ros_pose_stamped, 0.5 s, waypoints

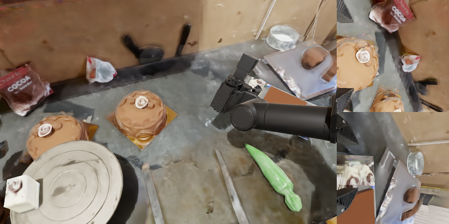R 645 -370 112, 58 -66 -48, -76 -65 -1, 78. L 477 447 218, 75 -31 -58, -37 -93 1, 108. Camera 148 30 709, 57 -9 -82, -16 -99 0
right_pose: {position: {x: 0.6453, y: -0.3696, z: 0.1122}, orientation: {x: 0.780, y: -0.360, z: 0.467, w: 0.209}}
right_gripper: {position: 0.0778}
left_pose: {position: {x: 0.4772, y: 0.4468, z: 0.2183}, orientation: {x: 0.875, y: -0.163, z: 0.447, w: 0.091}}
left_gripper: {position: 0.1080}

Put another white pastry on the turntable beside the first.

right_pose: {position: {x: 0.6372, y: -0.3868, z: 0.1077}, orientation: {x: 0.771, y: -0.377, z: 0.460, w: 0.227}}
right_gripper: {position: 0.0775}
